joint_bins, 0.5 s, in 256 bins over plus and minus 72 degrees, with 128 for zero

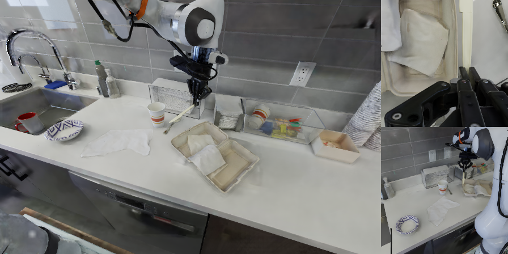R joints -13 17 -10 -99 6 111 10, 581 -217 360, -6 7 -100, 58 82 2, 7. Camera 29 -363 682, 75 23 -62, 31 -95 3

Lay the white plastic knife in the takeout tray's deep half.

117 148 126 139 131 125 128 0
